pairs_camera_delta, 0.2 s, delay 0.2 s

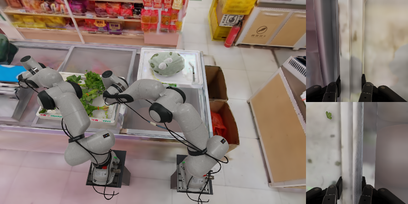R -291 5 1316, -1 51 86, 100 8 -4, 37. L -853 -107 1373, -3 51 86, 99 10 -3, 37. Camera 1226, 2 -50 -86

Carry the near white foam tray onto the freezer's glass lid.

R: position x=-12 y=+9 z=+22 rotation rx=+0.2 ry=-0.1 rz=+0.3 grip=-37 | L: position x=-5 y=+8 z=+21 rotation rx=-0.1 ry=+0.4 rz=-0.3 grip=-36
